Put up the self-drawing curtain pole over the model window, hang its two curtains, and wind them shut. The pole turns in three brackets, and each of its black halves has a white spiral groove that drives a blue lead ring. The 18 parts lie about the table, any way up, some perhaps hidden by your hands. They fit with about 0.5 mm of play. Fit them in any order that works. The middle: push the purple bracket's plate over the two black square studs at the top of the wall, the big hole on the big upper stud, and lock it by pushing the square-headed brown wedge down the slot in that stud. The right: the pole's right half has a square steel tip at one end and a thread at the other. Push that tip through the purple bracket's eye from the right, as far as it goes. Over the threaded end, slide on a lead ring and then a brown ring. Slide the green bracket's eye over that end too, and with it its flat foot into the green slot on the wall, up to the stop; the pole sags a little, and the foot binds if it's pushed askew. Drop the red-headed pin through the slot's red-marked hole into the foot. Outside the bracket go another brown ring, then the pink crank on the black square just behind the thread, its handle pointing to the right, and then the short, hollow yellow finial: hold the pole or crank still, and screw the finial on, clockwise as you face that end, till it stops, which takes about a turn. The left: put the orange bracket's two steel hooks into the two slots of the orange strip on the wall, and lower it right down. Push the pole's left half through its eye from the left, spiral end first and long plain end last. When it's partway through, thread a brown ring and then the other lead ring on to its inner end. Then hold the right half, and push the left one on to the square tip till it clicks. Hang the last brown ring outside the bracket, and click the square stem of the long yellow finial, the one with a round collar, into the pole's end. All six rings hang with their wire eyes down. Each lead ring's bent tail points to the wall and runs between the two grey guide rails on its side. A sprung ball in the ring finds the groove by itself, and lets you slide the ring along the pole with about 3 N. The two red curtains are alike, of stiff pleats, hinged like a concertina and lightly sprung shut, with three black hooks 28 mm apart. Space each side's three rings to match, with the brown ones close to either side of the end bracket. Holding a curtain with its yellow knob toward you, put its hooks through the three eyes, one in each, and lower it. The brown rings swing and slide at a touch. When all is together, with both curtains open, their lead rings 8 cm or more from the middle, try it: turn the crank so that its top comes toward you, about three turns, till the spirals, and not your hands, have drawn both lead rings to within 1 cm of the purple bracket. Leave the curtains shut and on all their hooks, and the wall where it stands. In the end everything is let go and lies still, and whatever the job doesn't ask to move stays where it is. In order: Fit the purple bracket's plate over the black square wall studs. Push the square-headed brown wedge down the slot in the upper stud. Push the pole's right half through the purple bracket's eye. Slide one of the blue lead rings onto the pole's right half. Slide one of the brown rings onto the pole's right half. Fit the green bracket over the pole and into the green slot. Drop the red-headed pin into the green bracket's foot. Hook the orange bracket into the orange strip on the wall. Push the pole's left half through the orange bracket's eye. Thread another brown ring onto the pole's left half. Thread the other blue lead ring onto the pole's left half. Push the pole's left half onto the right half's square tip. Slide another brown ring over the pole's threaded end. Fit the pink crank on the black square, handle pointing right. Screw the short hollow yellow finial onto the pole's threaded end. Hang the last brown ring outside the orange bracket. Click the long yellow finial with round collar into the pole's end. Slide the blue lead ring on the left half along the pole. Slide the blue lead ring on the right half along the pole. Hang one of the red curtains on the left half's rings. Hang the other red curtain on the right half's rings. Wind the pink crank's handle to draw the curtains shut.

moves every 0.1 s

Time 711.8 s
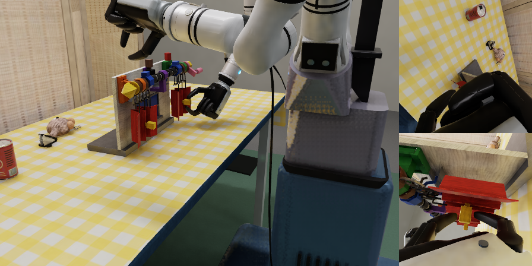C521 R491570519410489458485599506024e541467541 L465517421454581537451442565026e528462347

R505501504
R511501506
R513502507
R510501507
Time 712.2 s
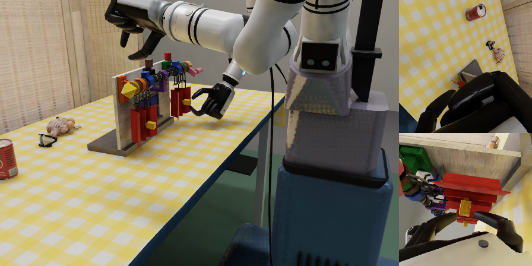C521 R495571521410489458485599506024e542468543 L465517421454581537451442565026e528462347

R509500506
R508500505
R506500505
R506500505
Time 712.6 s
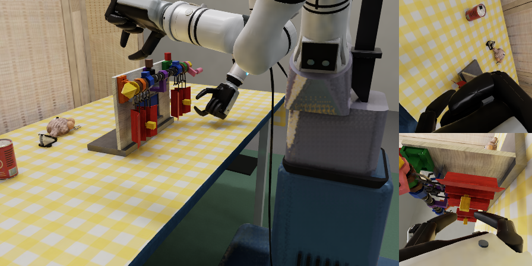C521 R498572522410489458485599506024e543469545 L465517421454581537451442565026e528462347

R506500505
R506500504
R503499503
R500499502
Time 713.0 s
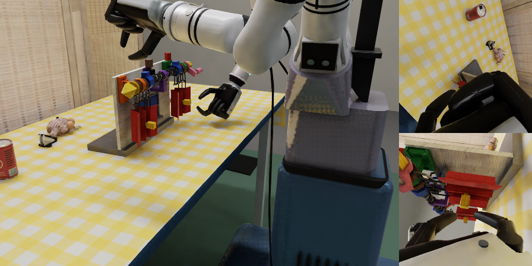C521 R500572523410489458485599506024e545469547 L465517421454581537451442565026e528462347

R499499501
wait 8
R505486515500500502509
R511473530501500504509
R514468537502500504511
R515468535501500504509
